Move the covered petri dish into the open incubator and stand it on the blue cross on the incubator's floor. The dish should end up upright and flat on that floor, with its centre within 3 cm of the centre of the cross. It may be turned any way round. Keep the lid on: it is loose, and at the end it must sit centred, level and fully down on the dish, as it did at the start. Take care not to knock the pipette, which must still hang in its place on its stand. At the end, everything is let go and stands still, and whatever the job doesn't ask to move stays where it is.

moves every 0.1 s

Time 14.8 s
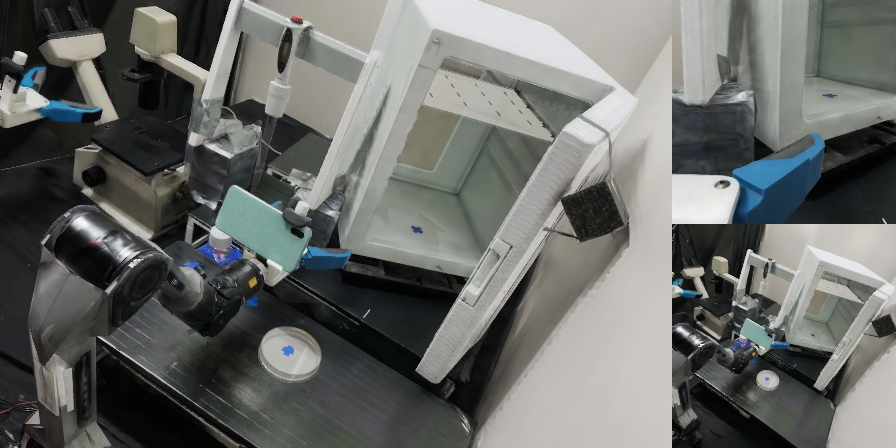C532 R534636453556495583583502444145

R495499490498500500500
R490499479497501500500
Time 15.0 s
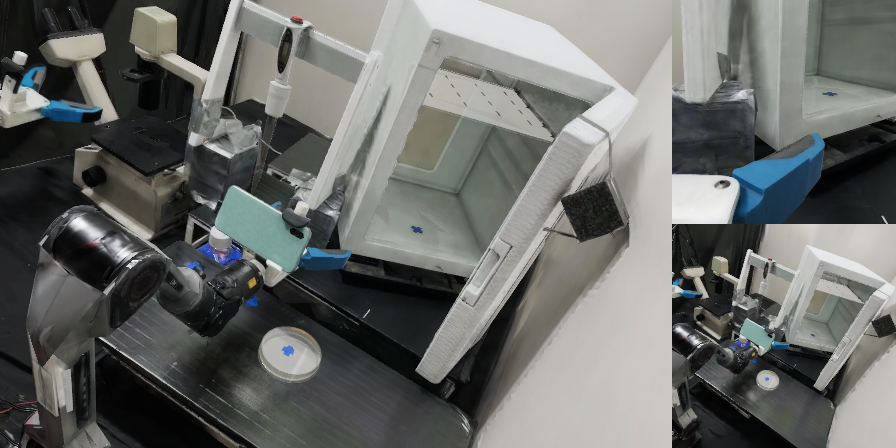C532 R534636453556495583583502444145

R484498464496502501500
R482496455496502501500
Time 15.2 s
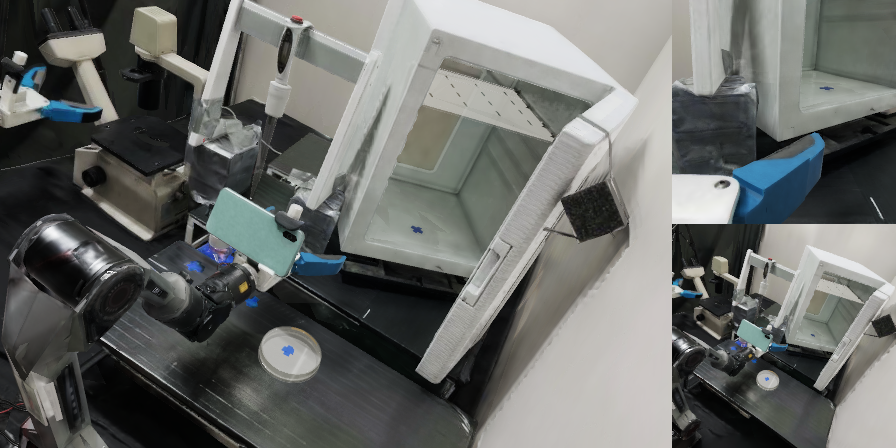C532 R530636446557498582582501443145

R480497446496503502500
R481499440495504503500
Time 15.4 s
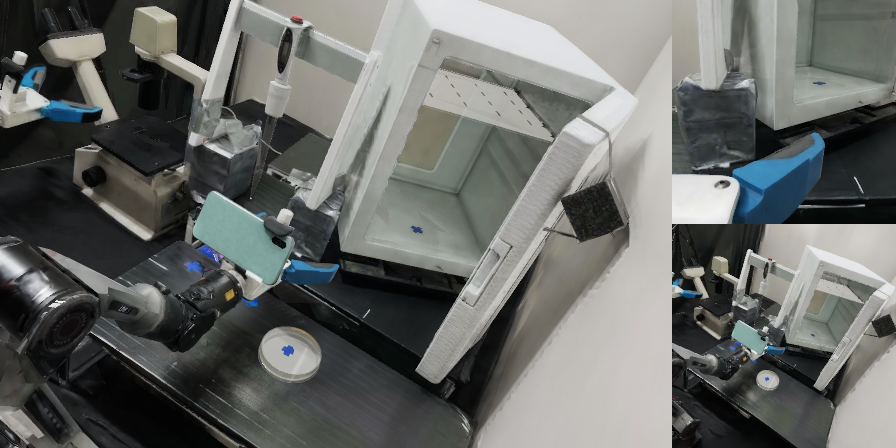C532 R528635440557500582582501443145

R483502436495506503500
R486505434494508504500
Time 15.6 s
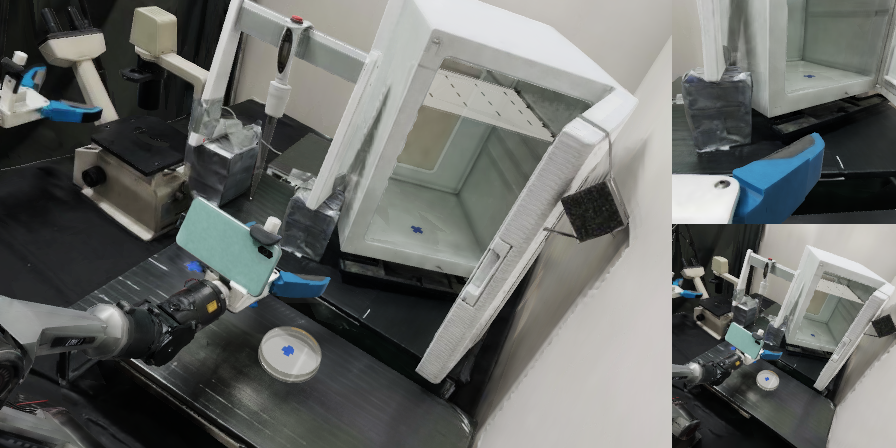C532 R524634429559503580580501441145

R490509433494510504500
R492512432494511504500
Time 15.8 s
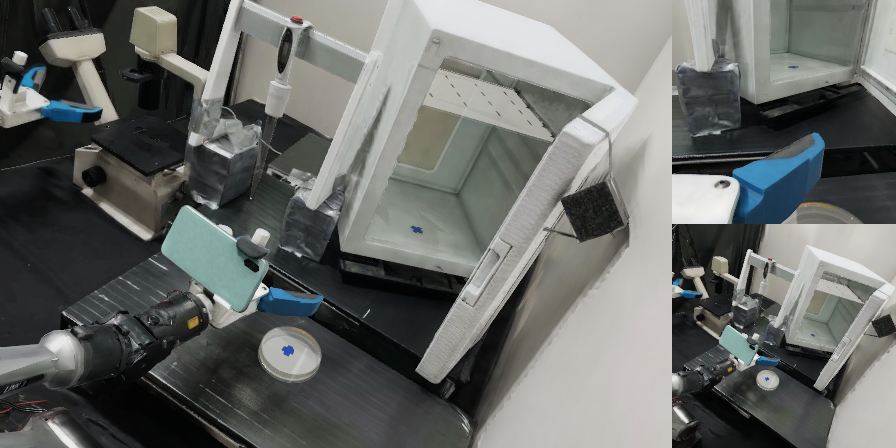C532 R522635415565507576576501435145

R495515434495512504500
R496516436495514505500
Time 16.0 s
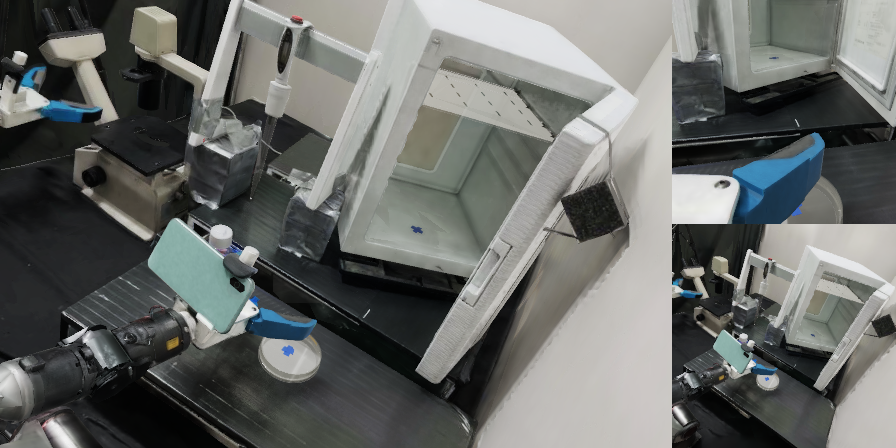C532 R522636404570509571571501430145

R497514444496514504500
R498515451496513504500
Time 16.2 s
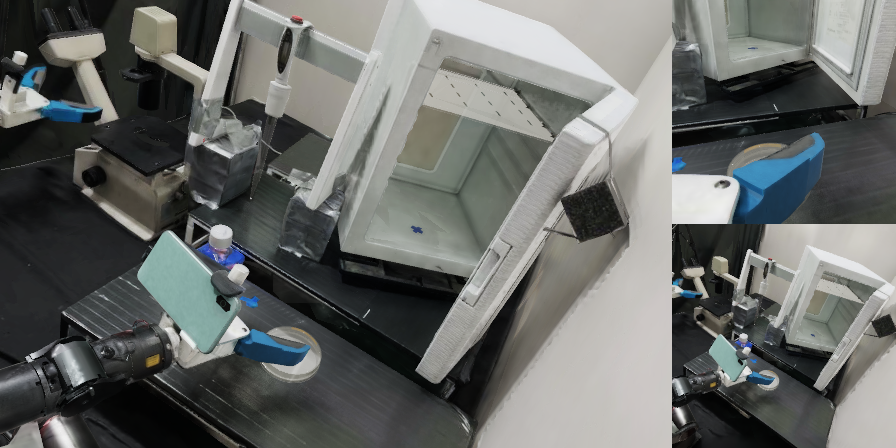C532 R522638395575512565565501424145

R499511462497511503500
R499508470498509502500
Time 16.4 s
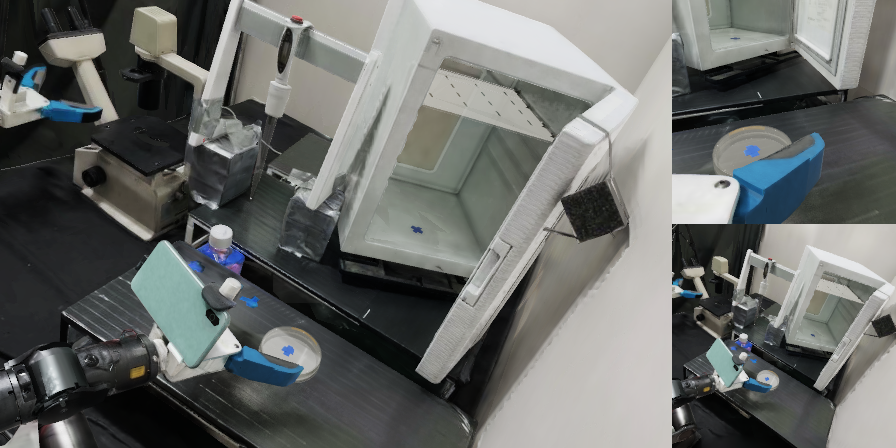C532 R522641389579515560561501420145

R499502482499505501500
R500498490
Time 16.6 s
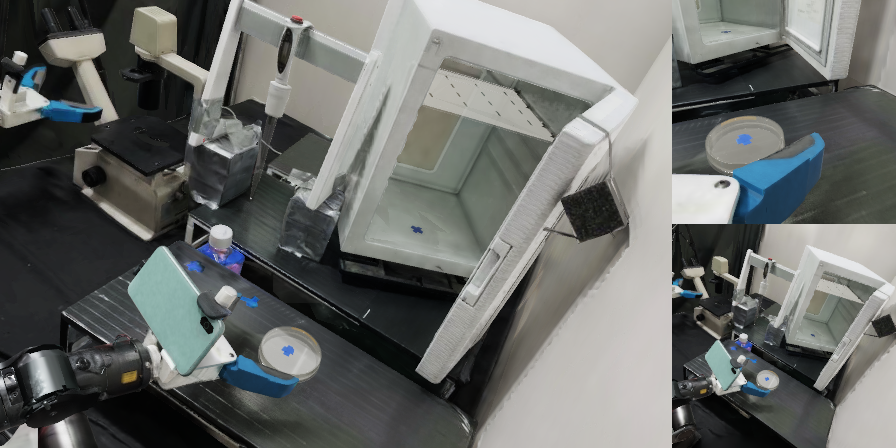C532 R521643386580517557558501419145

R501495496
R501492498
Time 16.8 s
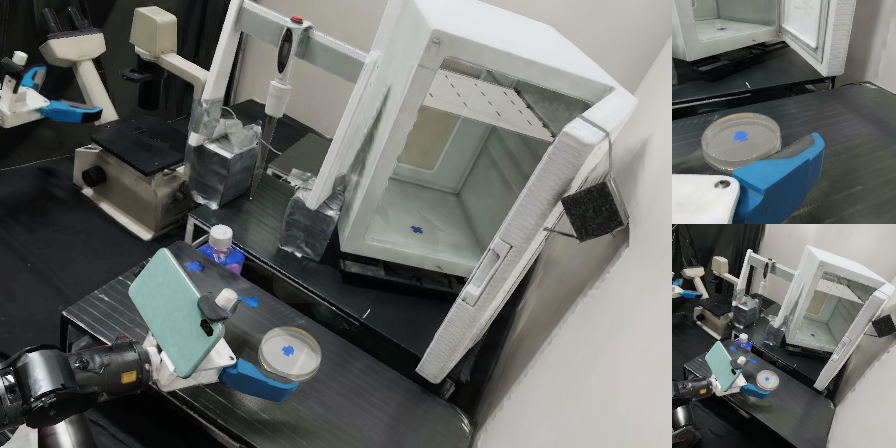C532 R522643385581517557557501418145

R500492499
R500492499
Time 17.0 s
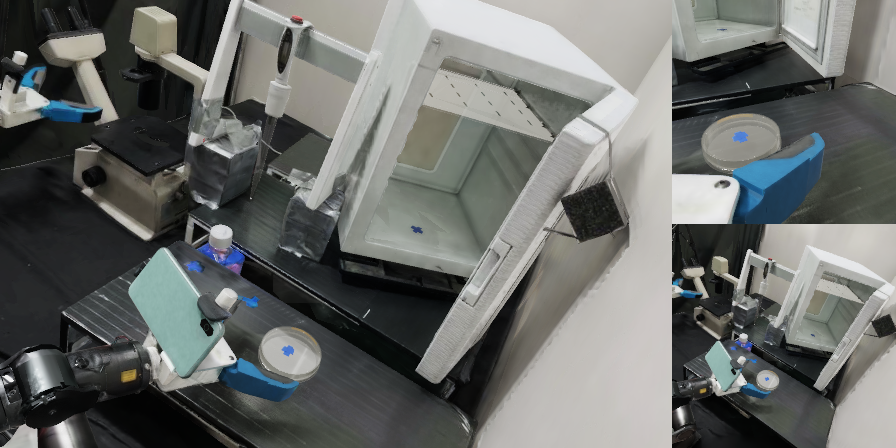C532 R522643385581517557557501418145

R500493499
R500495499
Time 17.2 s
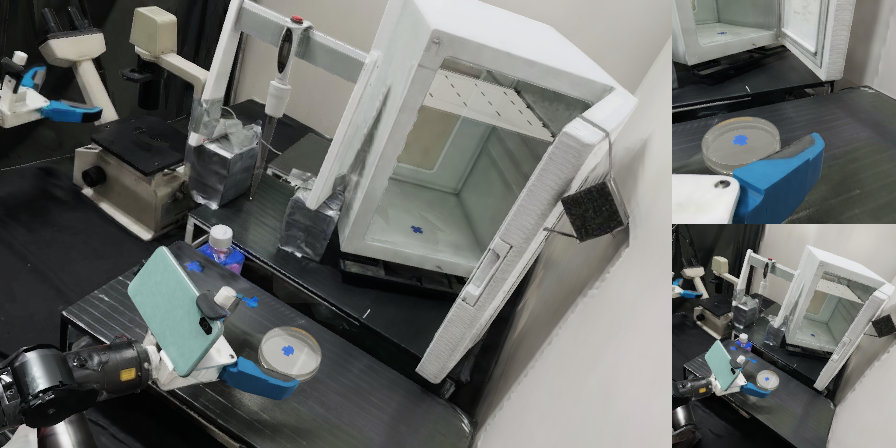C532 R522642385581516557557501418145

R500497500
hold
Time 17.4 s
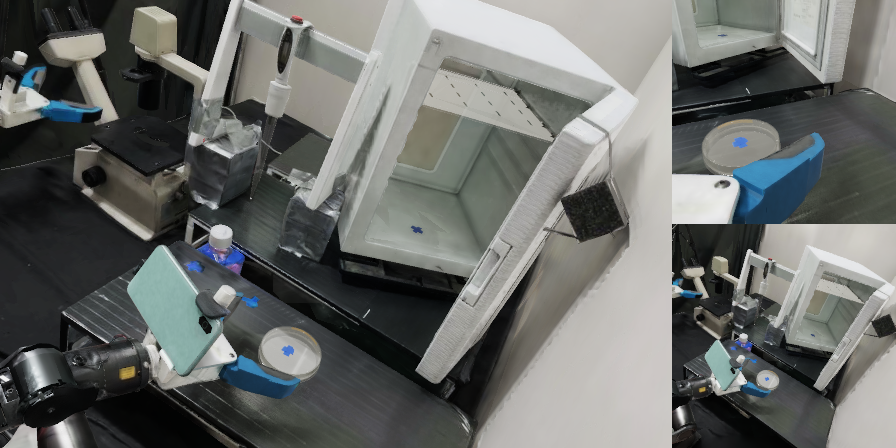C532 R522641385581515557557501418145

hold
hold
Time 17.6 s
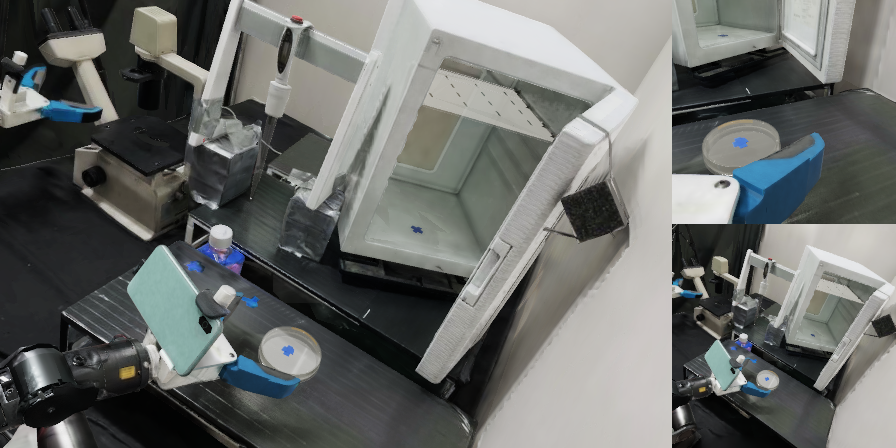C532 R522641385581515557557501418145

hold
hold
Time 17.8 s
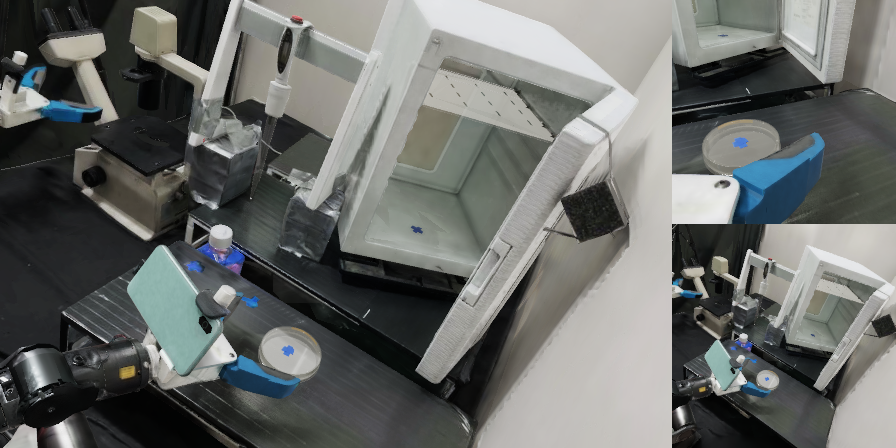C532 R522641385581515557558501418145

R504508503500500500474
R508514507500500500474
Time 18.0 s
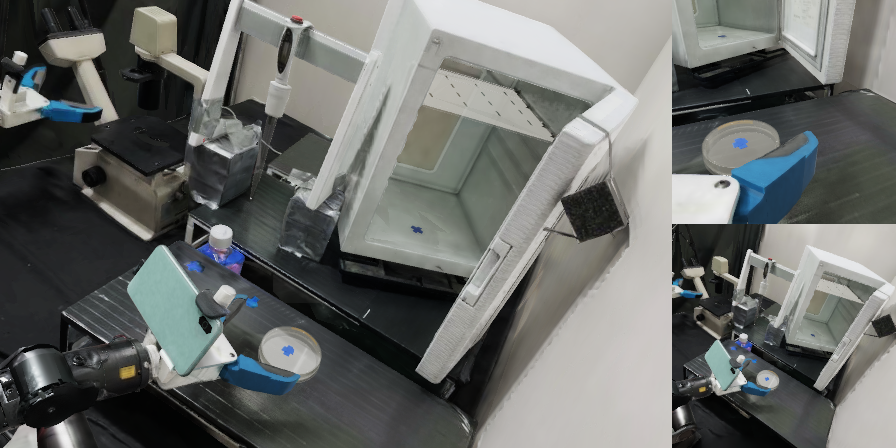C532 R522641386581515557558501418127

R512521511500500500486
R512525512
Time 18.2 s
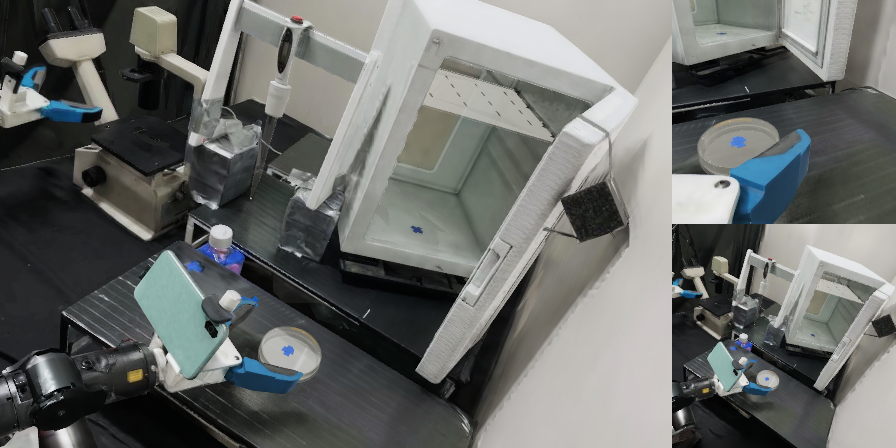C532 R524644387581515557558501418120

R510521510
R509516509
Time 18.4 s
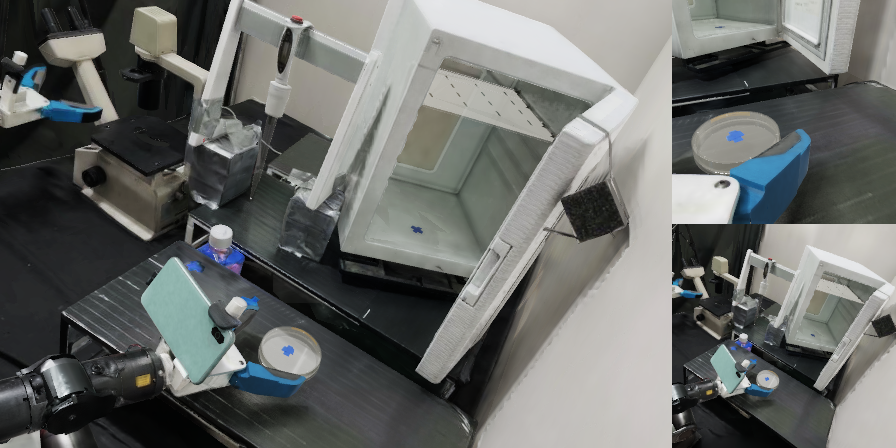C532 R525647388581515557558501418120

R508513508500500499500
R507512507
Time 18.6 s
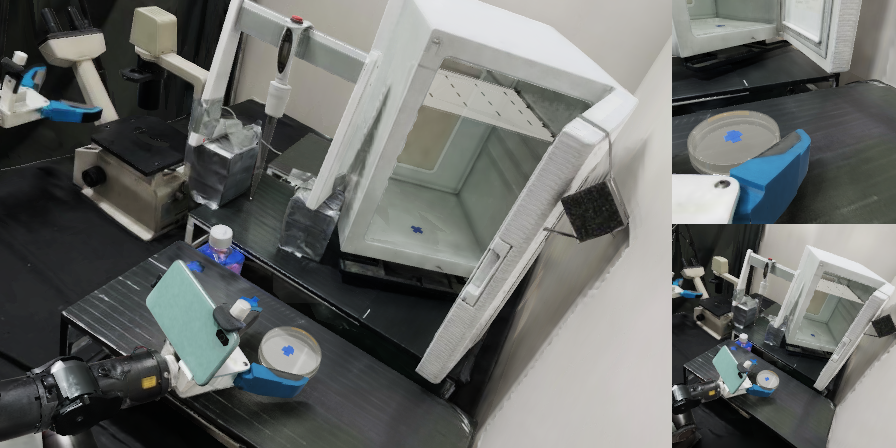C532 R527648390581515557558501418120

R505512506
R503509504
